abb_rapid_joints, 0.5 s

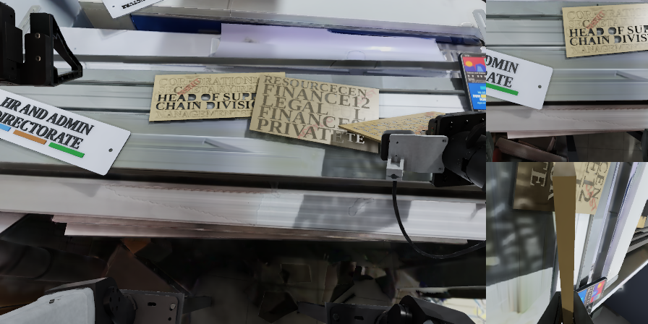R joints -14 60 38 -25 -8 -108, 300 -279 134, 69 -2 -72, 72 14 68, 7. L joints 12 76 99 -85 7 10, 272 269 308, 47 -2 -88, 0 -100 2, 98. Camera 48 -1 551, 42 6 -91, 6 -100 -4
T_ROB_R: MoveAbsJ [-13.6,60.2,38.2,-24.8,-8.2,-107.9], vmax, fine, tool0;
T_ROB_R: g_MoveTo 6.9;
T_ROB_L: MoveAbsJ [12.2,76.3,98.9,-84.9,6.7,10.2], vmax, fine, tool0;
T_ROB_L: g_MoveTo 98.2;

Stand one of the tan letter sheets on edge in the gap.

T_ROB_R: MoveAbsJ [-13.9,60.1,39.0,-24.2,-8.2,-107.8], vmax, fine, tool0;
T_ROB_R: g_MoveTo 0.0;
